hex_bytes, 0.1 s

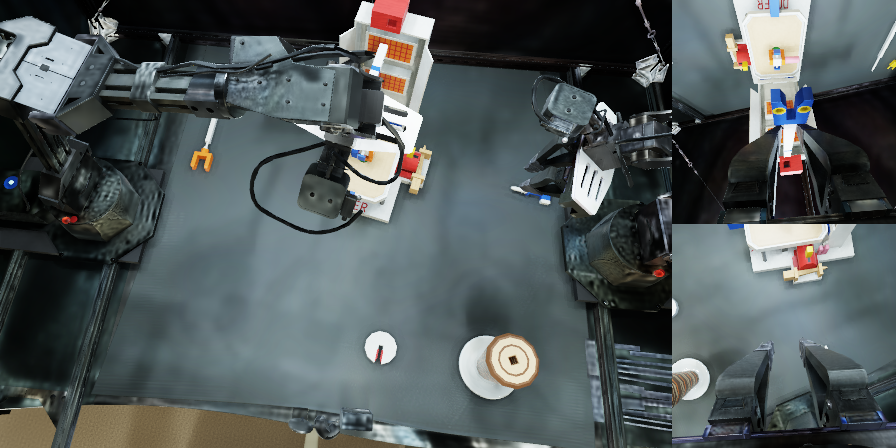R 285 591 314, -48 85 23, 42 -1 91, 25. L 33 504 353, 10 87 48, -96 -5 29, 11. Camera 802, 1 93 38, 100 -1 0

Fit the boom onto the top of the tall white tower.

8008008008008008009CA7D77FE80F8057FF816FFF
